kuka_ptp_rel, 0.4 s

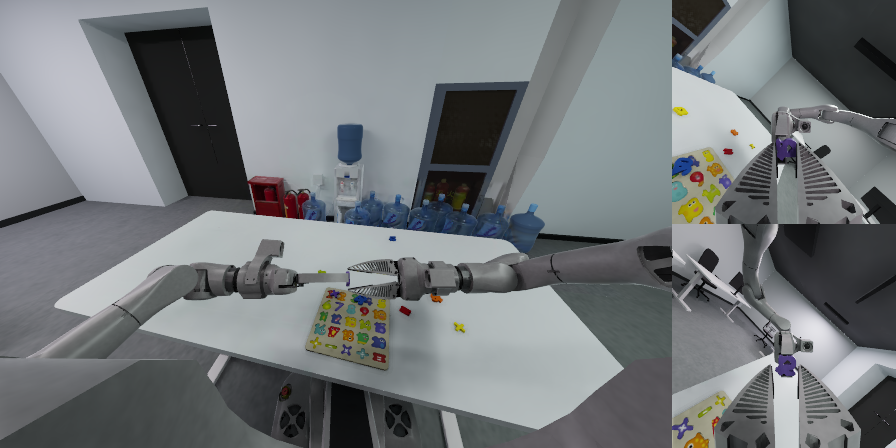R joints -9 -62 -123 -82 4 74 -11, 128 -14 214, 0 100 -1, 71 0 71, 41. L joints 82 50 12 -104 -68 45 -64, 125 15 222, 0 -100 1, -70 1 72, 30. Base. Camera -238 26 581, 87 0 -50, 0 -100 -1

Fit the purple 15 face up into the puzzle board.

R: PTP_REL {A1 -0.12, A2 -0.23, A3 -0.01, A4 1.18, A5 0.00, A6 1.39, A7 0.00}
R: GRIP(41.0)
L: PTP_REL {A1 -0.46, A2 1.67, A3 1.35, A4 0.04, A5 -1.20, A6 -1.42, A7 0.34}
L: GRIP(25.4)
